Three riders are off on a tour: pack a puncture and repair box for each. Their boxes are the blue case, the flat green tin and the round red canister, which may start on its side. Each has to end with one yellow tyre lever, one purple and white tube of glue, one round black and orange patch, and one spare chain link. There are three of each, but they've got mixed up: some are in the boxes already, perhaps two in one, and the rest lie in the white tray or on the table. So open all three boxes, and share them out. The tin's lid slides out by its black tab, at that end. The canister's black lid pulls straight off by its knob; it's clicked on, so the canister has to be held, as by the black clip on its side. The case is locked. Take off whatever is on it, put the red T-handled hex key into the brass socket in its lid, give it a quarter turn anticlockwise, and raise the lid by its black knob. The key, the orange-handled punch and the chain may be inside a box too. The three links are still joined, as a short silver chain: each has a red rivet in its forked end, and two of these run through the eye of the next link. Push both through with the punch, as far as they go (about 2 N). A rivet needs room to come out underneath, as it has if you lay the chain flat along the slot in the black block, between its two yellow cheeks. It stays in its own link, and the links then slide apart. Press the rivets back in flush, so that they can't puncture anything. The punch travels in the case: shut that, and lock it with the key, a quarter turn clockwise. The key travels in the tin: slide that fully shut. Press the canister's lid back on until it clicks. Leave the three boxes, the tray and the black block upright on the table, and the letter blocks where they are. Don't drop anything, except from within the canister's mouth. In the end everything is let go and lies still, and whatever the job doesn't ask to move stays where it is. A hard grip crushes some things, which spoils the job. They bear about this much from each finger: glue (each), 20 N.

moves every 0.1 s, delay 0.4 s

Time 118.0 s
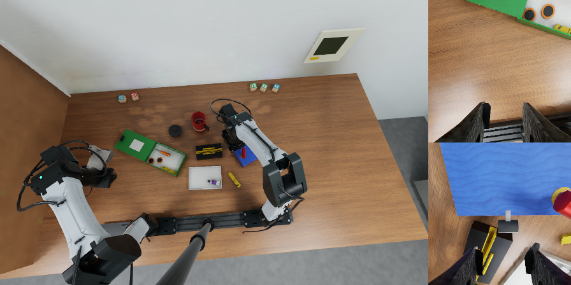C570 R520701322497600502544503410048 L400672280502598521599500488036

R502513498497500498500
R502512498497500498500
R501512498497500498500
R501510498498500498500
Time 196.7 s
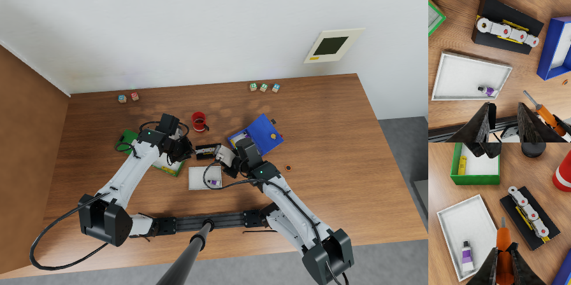C570 R503685299436571530543500590014 L476685305545589508581455538027

L492500504522517513495
L492500504522517513500
L492500504522517514500
L491500504521516515500
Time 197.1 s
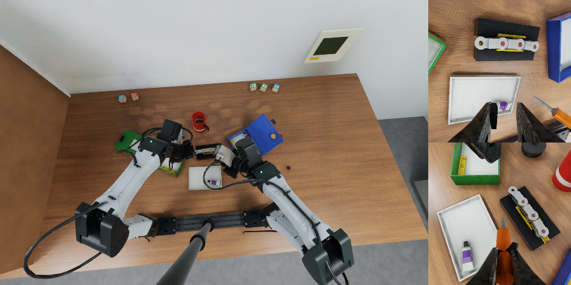C570 R503685299436571530543500590014 L475687305540589520589457514023

L491499505521516515500
L491499505521516516500
L491499505521516517495
L491499505520516517495
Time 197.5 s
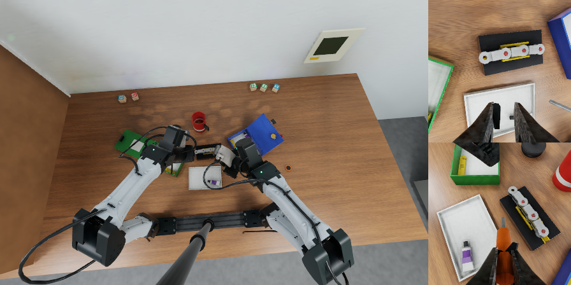C570 R503685299436571530543500590014 L475690306533589531594468491021

L490499505520515518500
L490498505520515519500
L490498505519514519500
L490498506519514520500
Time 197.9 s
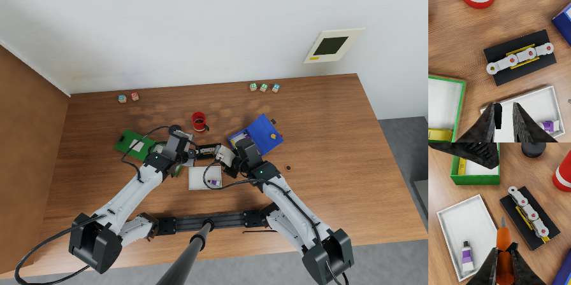C570 R503685299436571530543500590014 L474692307527586543595485471016

L490498506519514520495
L490498506518514521495
R499500503496503499490 L490497505518513522500
R497501506492505497490 L490497505518512522500
